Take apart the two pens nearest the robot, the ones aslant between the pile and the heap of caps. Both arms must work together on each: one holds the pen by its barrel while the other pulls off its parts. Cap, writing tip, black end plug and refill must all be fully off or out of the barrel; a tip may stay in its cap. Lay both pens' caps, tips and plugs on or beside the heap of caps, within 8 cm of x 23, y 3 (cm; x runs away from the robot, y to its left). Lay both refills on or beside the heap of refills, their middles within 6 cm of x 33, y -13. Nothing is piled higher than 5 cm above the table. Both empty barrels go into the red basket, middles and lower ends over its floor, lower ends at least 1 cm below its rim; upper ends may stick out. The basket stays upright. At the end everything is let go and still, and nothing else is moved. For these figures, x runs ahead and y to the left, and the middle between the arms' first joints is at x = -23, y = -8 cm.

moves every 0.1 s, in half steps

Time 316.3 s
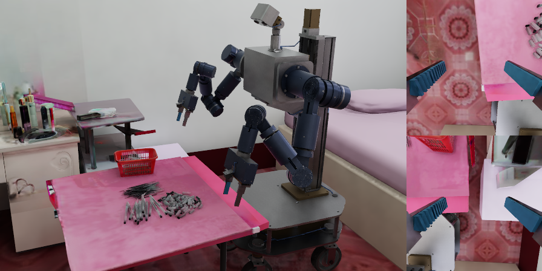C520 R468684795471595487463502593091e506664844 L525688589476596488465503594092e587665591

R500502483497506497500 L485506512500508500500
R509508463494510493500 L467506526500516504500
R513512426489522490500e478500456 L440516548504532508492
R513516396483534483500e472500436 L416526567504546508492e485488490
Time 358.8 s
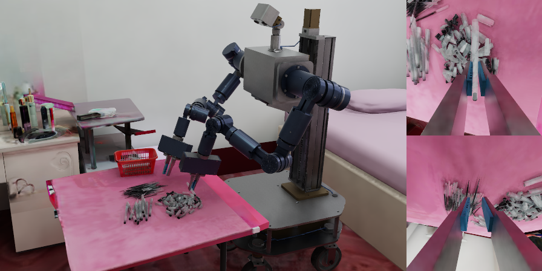C520 R457713694468589467582509444021e499654785 L486712658471595508591525533008e565664620

R535492492505432521506 L466496586494500498493
R536496488505432521506 L474494565
R535496487504432523500 L482496542e488490549
R535498485504432523505 L490498520e498500533
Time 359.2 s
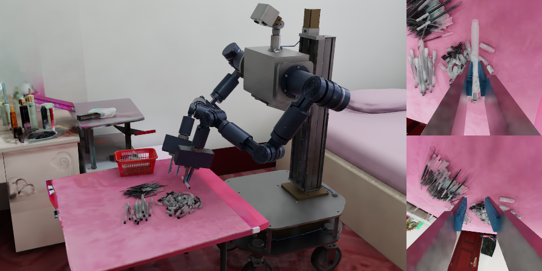C520 R465712691474586455596526495030e496655793 L480711670470595506591526532008e559660631

R536498483506432524500e489498519 L498498506
R535496468504448518500e498494493
R537498452502462511500
R525498460502478507500
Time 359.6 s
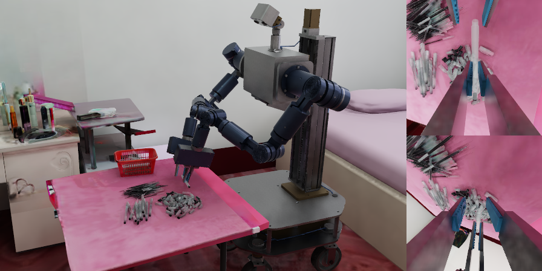C520 R473712684481584450587538531032e495654792 L480711671470595506591526532008e559660633

R512498473
R506498485
R502498494
hold
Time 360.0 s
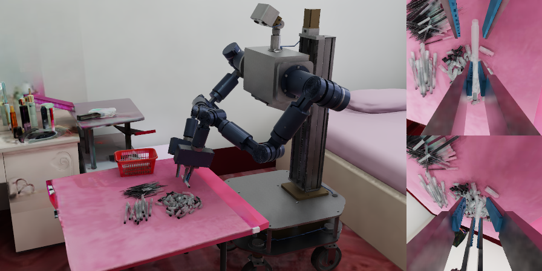C520 R474711681481584450587538532032e495653789 L480711671470595506591526532008e559660633

hold
hold
R505502498500500500486
R511502493500500500486
R507502494
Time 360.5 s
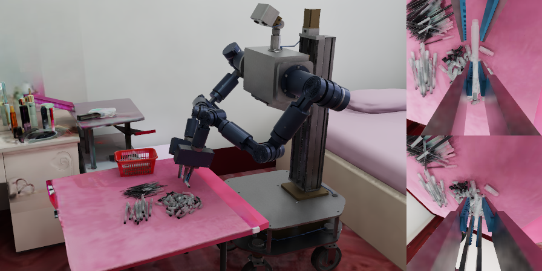C520 R475711680481584450587539532020e496653788 L480711671470595506591526532008e559660633

hold
R500500500500500500481
R502500501500500500481
R500500500500500500493
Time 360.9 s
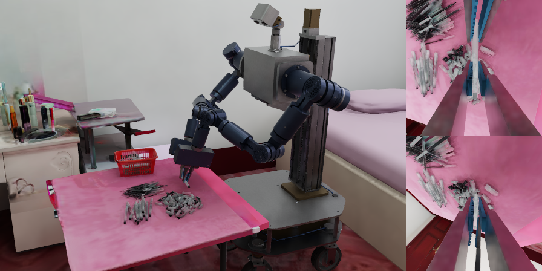C520 R475711680481584450587538532008e496653788 L479711670470595506591527532008e559660633

R500500500500500500493
R500500500500500500493
hold
L500500500498500499517
L499498502500500500517
L503500486500498500507
L509502469
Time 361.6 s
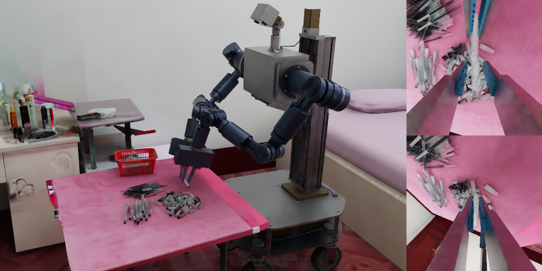C520 R475711680481584450587538532008e496653788 L480711668470595505591526532025e559661631

L516506451
L521506437501500498500
L518506447
L512504462
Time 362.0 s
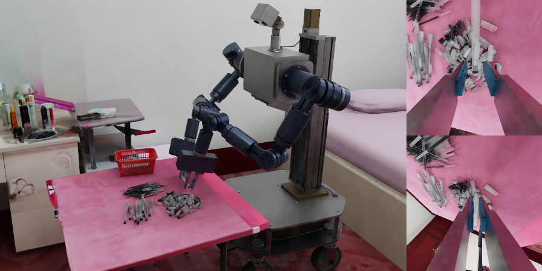C520 R475711680481584450587538532008e496653788 L484712657471596506591526532025e563663624

L507502481e507506498
L501502496e502502507
hold
hold
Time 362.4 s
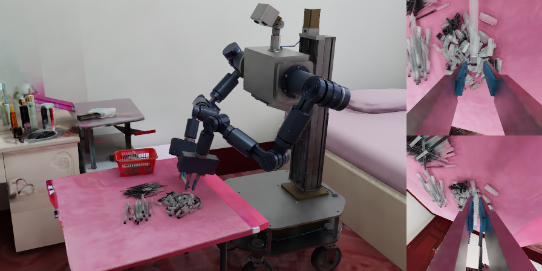C520 R475711680481584450587538532008e496653788 L485712655472596506591525532025e564664624

hold
L500500496500500500493
L498502493501500498493
L497500497
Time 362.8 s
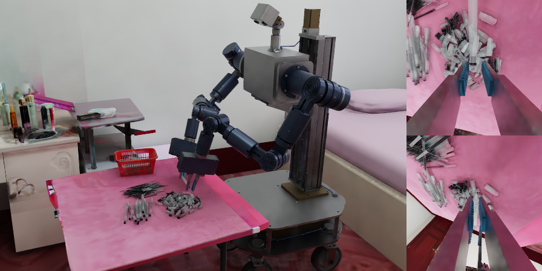C520 R475711680481584450587538532008e496653788 L485713655472596506591524532020e564664624

hold
L500500500500500500481
L500500500500500500481
L500500500500500500494
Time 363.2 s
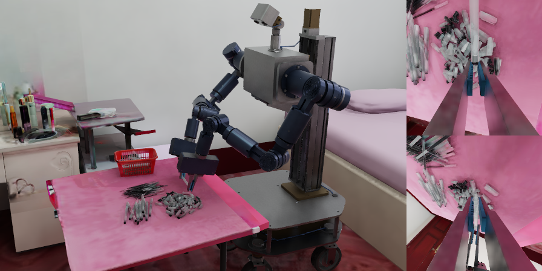C520 R475711680481584450587538532008e496653788 L485713655473596506591524533008e564664623

L500500500500500500494
L500500500500500500494
hold
L503500492
L505500487
L508500479
L510502472
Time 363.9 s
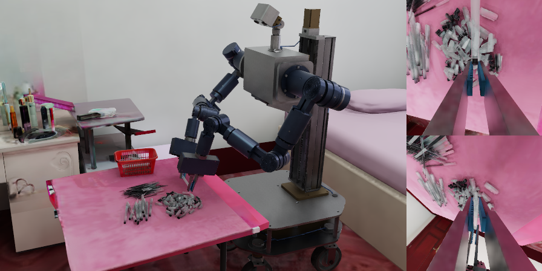C520 R476711679481584449587538531008e496653788 L486712652472596506591525532008e565665622

L500524487
L488546510
R488492515499510497493 L487542517
R474482529498520495493 L490528515
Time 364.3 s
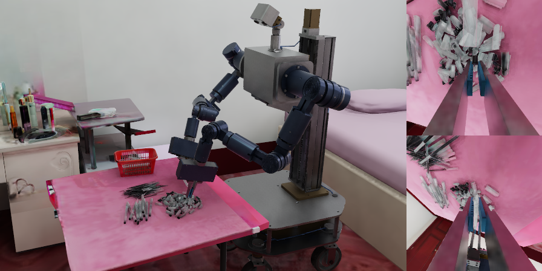C520 R474711681480584450588538529008e495653789 L484719652472596506591524533008e566665621

R455468554497536490493 L495512509499500502514
R437456573497550486493 L499502502500500500512
R430456581497554486493 L501482498
R429456582497556486493 L501462498
